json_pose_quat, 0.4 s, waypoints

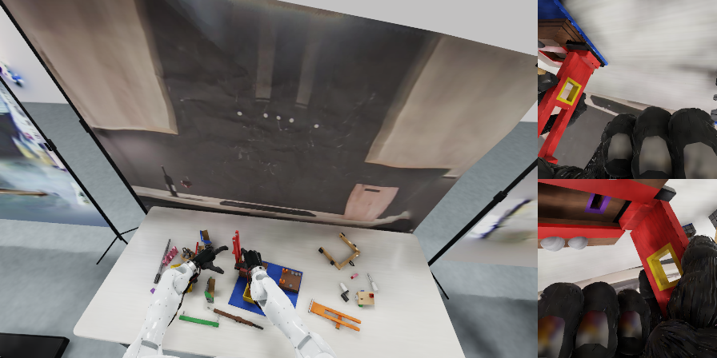R 544 121 86, 17 83 -53, -98 20 0, 42, tips -13 -113 187, -13 -171 185, -4 -125 121, 9 -127 110, 20 -126 100. L 522 217 90, 0 -84 -55, 100 0 -1, 94, tips -38 82 190, -36 203 190, 1 125 124, 13 124 111, 23 124 101. Camera -57 -39 1274, 71 3 -71, 5 -100 1
{"right": {"position": [0.544, 0.121, 0.086], "rotation": [0.375, -0.556, 0.676, 0.306], "gripper": 0.042, "thumb": [-0.013, -0.113, 0.187], "index": [-0.013, -0.171, 0.185], "middle": [-0.004, -0.125, 0.121], "ring": [0.009, -0.127, 0.110], "little": [0.020, -0.126, 0.100]}, "left": {"position": [0.522, 0.217, 0.090], "rotation": [0.333, 0.620, 0.625, -0.339], "gripper": 0.094, "thumb": [-0.038, 0.082, 0.190], "index": [-0.036, 0.203, 0.190], "middle": [0.001, 0.125, 0.124], "ring": [0.013, 0.124, 0.111], "little": [0.023, 0.124, 0.101]}}

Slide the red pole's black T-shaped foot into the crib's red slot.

{"right": {"position": [0.546, 0.125, 0.086], "rotation": [0.376, -0.556, 0.675, 0.306], "gripper": 0.000, "thumb": [-0.013, -0.114, 0.187], "index": [-0.014, -0.172, 0.186]}, "left": {"rotation": [0.332, 0.619, 0.626, -0.339]}}
